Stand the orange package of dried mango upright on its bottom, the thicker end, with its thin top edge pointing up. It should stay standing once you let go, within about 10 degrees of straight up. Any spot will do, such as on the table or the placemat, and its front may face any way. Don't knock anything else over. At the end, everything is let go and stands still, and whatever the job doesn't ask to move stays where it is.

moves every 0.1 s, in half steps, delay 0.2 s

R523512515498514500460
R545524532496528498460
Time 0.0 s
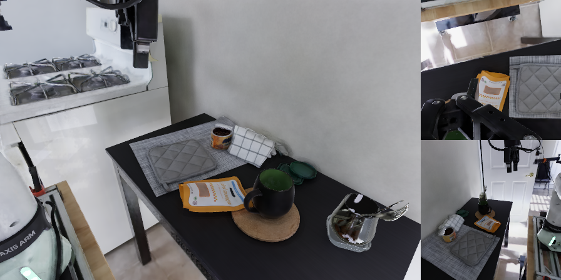C532 R467526354481598504455488588089e377464293

R550526536496530498460
R560536543496536500464
R566542547496542500473
R558536543496538500482
R560540545496540500492
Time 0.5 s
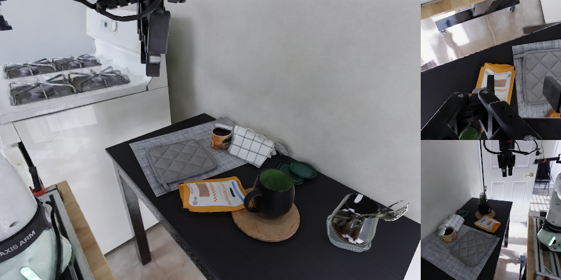C532 R474530358484599505467490594053e381461296

R564542547496542500500
R556534540496538500500
R558540543496540500500
R562544545496544500500
R554538540498538500500
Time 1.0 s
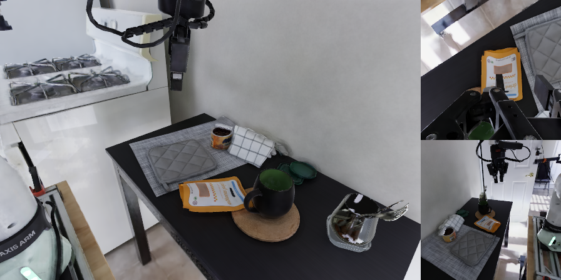C532 R484539365486599506490493599040e389456304

R556546540496540500500
R560550543496542500500
R552544536496538500500
R554550538496540500500
R556556540498544498500
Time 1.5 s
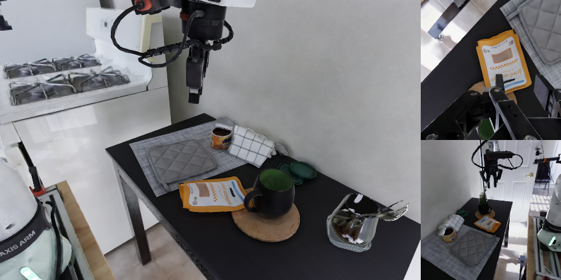C532 R493548371488599506513496599040e398452312

R550548536498538498500
R550556538498540500500
R552560538498542500500
R547552534498538500500
R546560536498540500500
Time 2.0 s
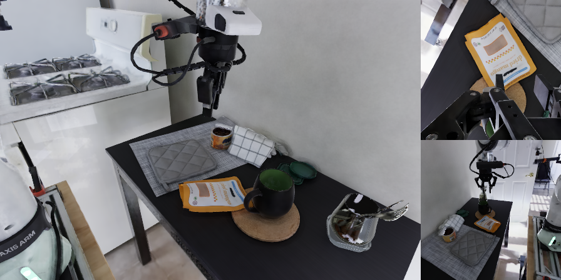C532 R501559377491599506536497593040e408451318

R548566536496544500500
R545556532498538500500
R545564532496540500500
R549568532496542498500
R543560528496538498500
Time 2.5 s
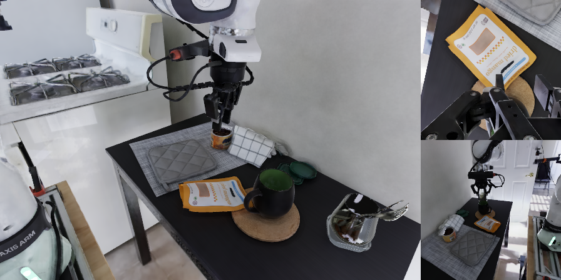C532 R508571382493600506557499582040e419451325

R543568526494538498500
R545572524494540498500
R541562522494536498500
R541570522494538498500
R541576524494540496500
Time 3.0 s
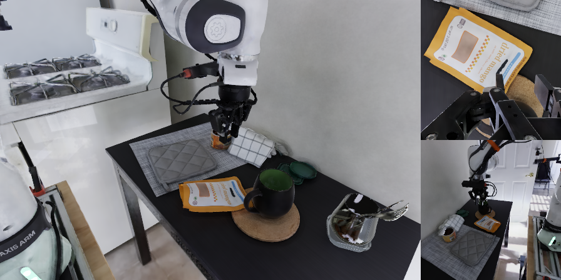C532 R513583386495600505575500566040e430454331

R537566522494536496500
R533572521494536498500
R531572523496536498500
R529568521496536498500
R525550517496526498500
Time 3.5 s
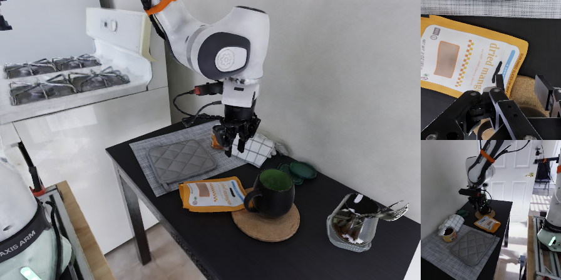C532 R518597388497600503588501548040e441458336

R523542513496522496500
R522534511496520496500
R520530509496518496500
R518528507496516496500
R516524507496514496500
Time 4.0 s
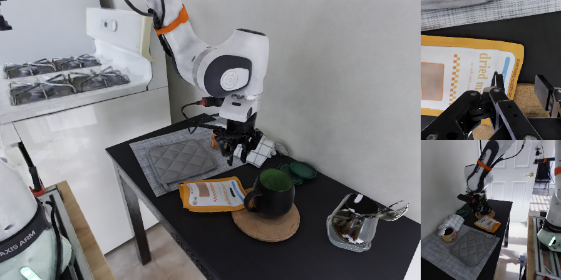C532 R520606390498600502594501533040e448462341

R516520507498512498500
R516518507498512498500
R516518507498512498500
R516518507498510496500
R514512507498508496500
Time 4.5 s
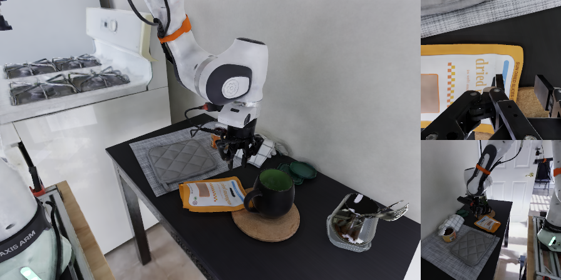C532 R521611391498600501597501526040e451465343

R512508507498506496500
R510502504
R510498502
R510498502
R510498502
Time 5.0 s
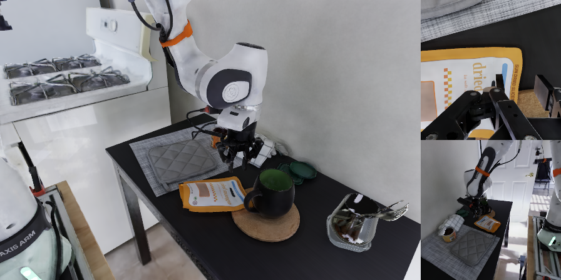C532 R521613391499600501597501523040e453466344

R508498502
R506500502
hold
hold
hold
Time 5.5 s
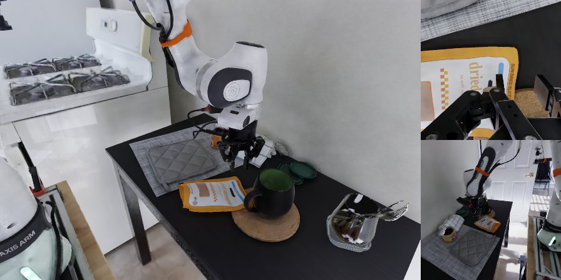C532 R523612392500600500598500522040e452466345

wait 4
R500504500
R502510500
R502516502
R502516502
R502518502
R504518502
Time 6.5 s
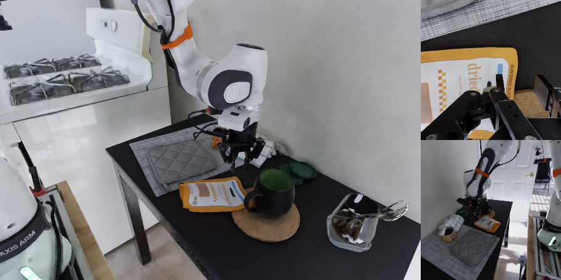C532 R523614392500600500598500522040e453467345

R504518502
R504514502
R504516502
R504516502
R504518502
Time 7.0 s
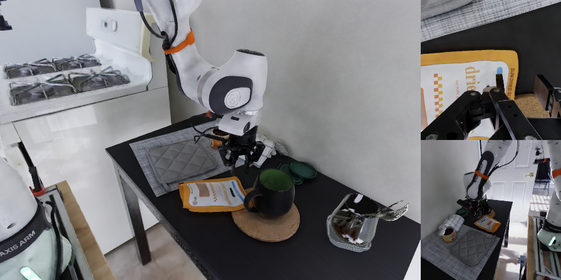C532 R523617392500600500598500522040e455468346

R502516500
R502516500
R502518500
R502518500
R500516502
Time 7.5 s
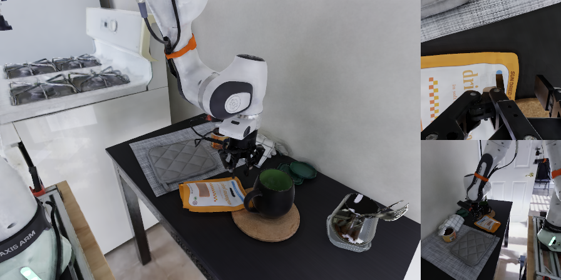C532 R524620392500600500598500522040e457470348

R500516502
R500518502
R502518500
R502516500
R502516500
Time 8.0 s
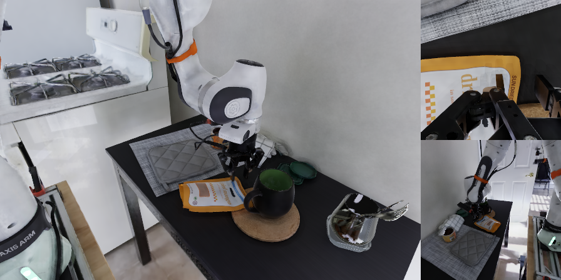C532 R524623392500600500598500522040e458472349

R502518500
R502518500
R500516500
R500518500
R500500500
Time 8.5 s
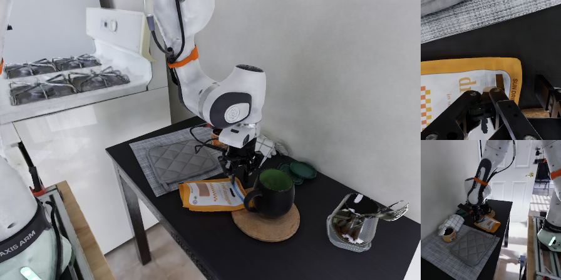C532 R524626392500600500598500522040e460473350

hold
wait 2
R500500500500500500460
R500500500500500500460
R498502498500500500463
R498502496500500500472
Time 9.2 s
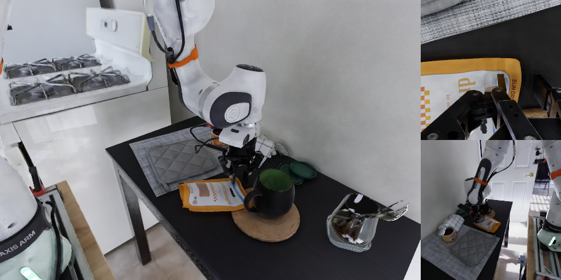C532 R524625392501600500598499522032e460473350

R498504496500500500482
R494506494500500502491
R492508494
R492508494
R492508494
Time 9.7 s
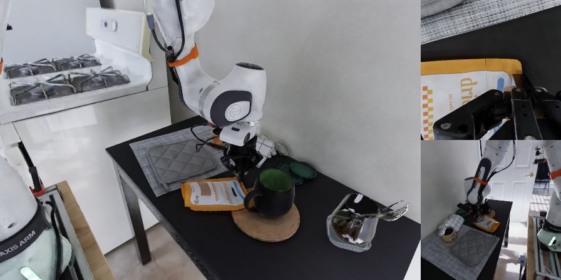C532 R525625393501600501598499522004e459473349

R492508494
R492508494
R492508494
R492508494
R492508494
R492508494
R492508494
R492508494
R492508494
R492508494
R492508494
R492508494
R492476494502500498496
R494442494504500494496
R494410492508500492496
R496380492511500488496
R496360492513500487496
R496350490515498485496
R493350486515498487496
R491354484515496487496
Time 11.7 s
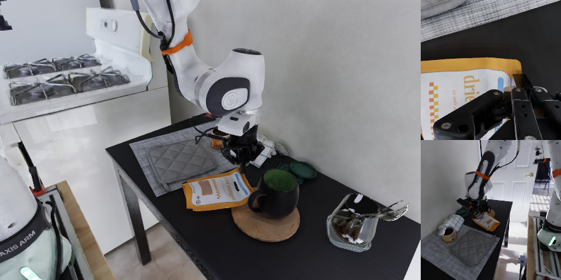C532 R526613393506600504598493521004e453467345

R463372474515496489496
R435388469513496489496
R411408466511496488496
R397420466511496488496
R415438472508496490496
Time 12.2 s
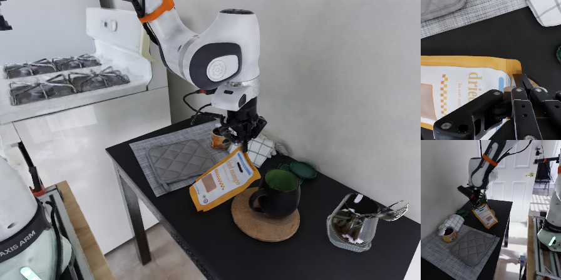C532 R524593391515598511597483520004e438457336

R411446472507498488496
R409452474507498486496
R423460479507498488496
R423466479505500488496
R429470479504502490496
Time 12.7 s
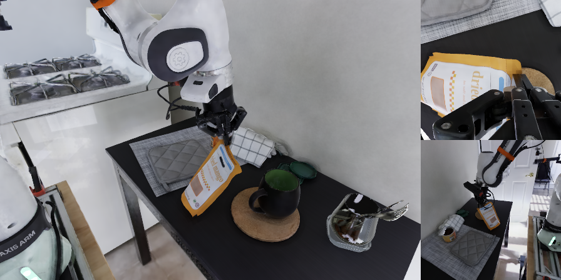C532 R510585387520597515595477522003e422452327

R433474481504502490496
R441474483502502490496
R456476488502500490496
R466482491502500492496
R474488491502500494496
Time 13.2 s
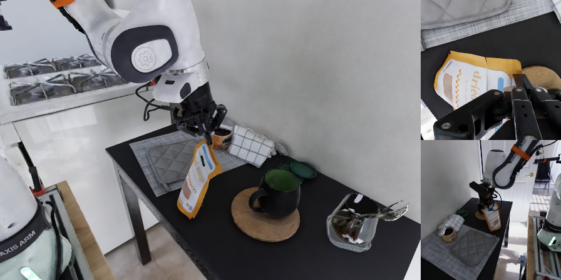C532 R499583384523596516594474521003e411451321

R476494493
R476496493
R476496495
R476496495
R480494497
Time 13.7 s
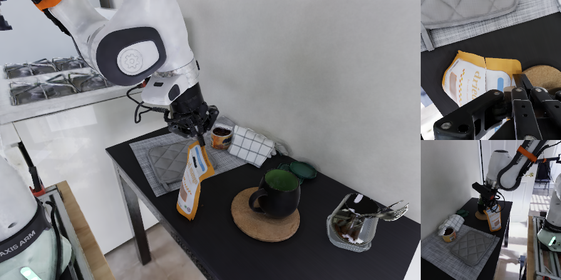C532 R495584382524596517594472522003e407451319

R486492497
R490488500
R492488500
R494486500
R494486502
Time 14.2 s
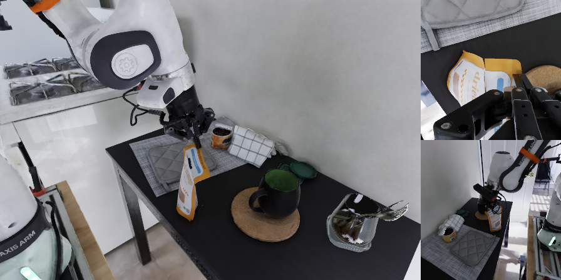C532 R493585382524596517594472522003e406451319

R496488500
R498490500
R500494498
hold
hold
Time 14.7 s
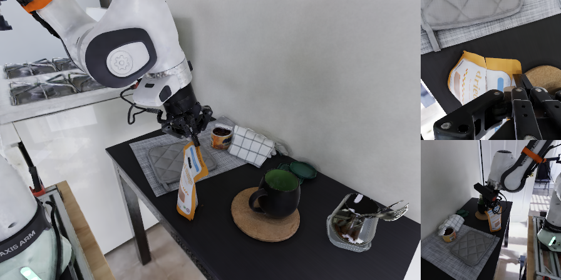C532 R492583382526595517593471521003e403451317

R504502498
R504502498
R504502500
R502502500
hold
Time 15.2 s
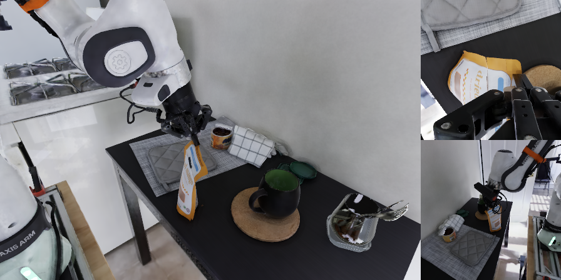C532 R492583382526595517593470521003e402451317

hold
hold
hold
hold
hold
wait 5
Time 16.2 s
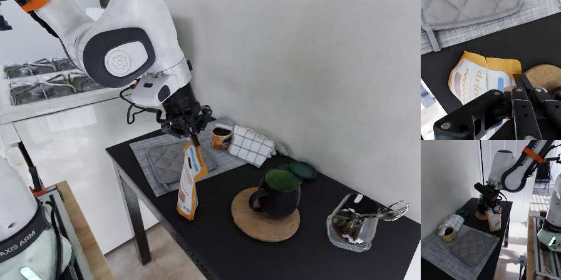C532 R492583382526595517593471521003e403451317

hold
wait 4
R500500500500500500536
R500500500500500500536
R500500500500500500534
R500500498500500500525
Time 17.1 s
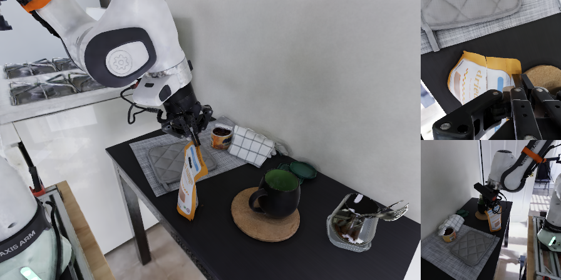C532 R492583382526595517593471521010e403451317

R500500498500500500516
R500500498500500500508
hold
hold
hold
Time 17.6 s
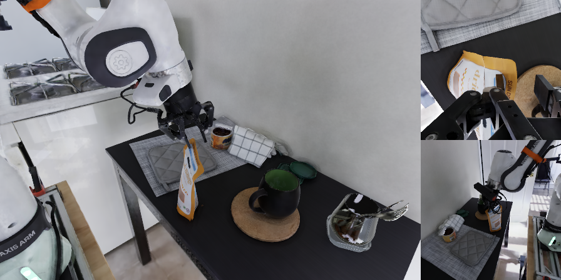C532 R492583382526595517593471521040e403451317

hold
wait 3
R494460496500502500540
R488418491500500500540
R482378489500500500540
R477350487500500498537
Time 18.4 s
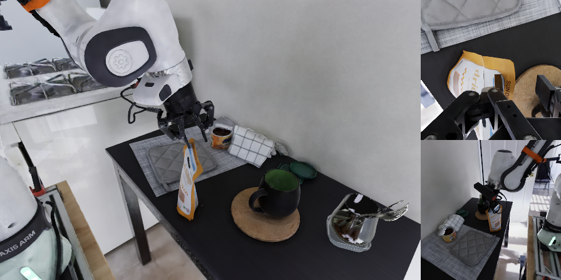C532 R492582382526595517593471521047e401452316

R477382487502500498528
R476424489502500498520
R478468491502500500511
R482494495
R484504497
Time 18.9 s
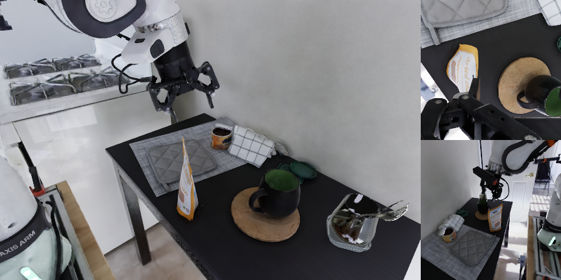C532 R491563381527595517593469521088e385456306

R486504499
R488502499
R492498502
R494496500
R496496500
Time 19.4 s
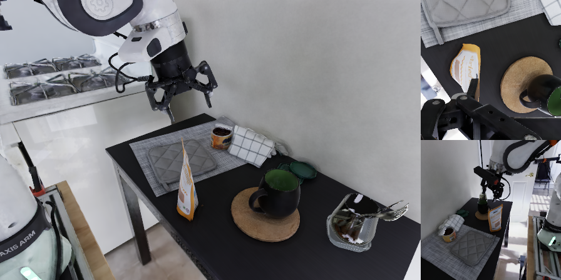C532 R490563380526595517593471521089e384457305

hold
hold
hold
hold
hold
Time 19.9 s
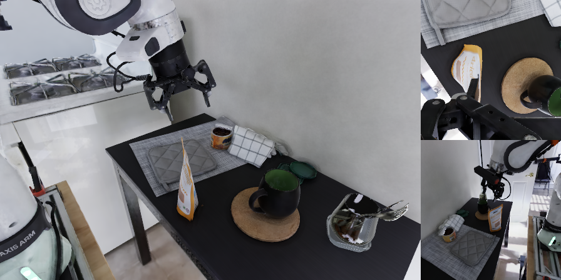C532 R489562380526595517593471521089e383458304

hold
hold
hold
hold
hold
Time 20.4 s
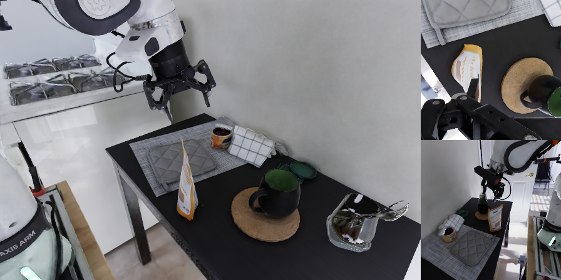C532 R489562380526595517593470521089e383458304

hold
hold
hold
hold
hold
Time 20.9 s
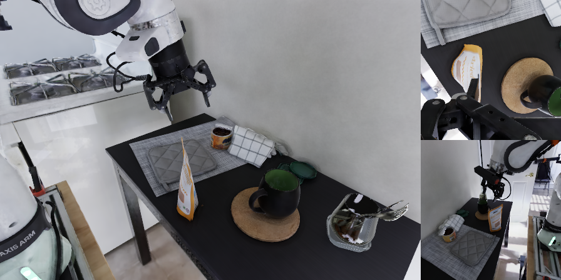C532 R489562380526595517593470521089e383458304

hold
hold
hold
hold
hold
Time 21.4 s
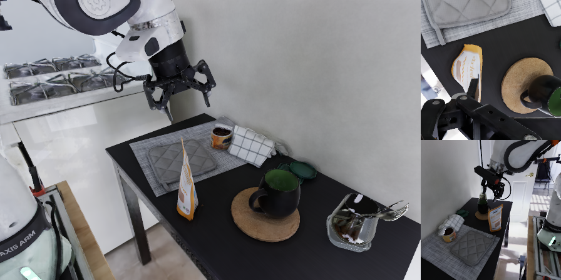C532 R489562380526595517593470521089e383458304

done
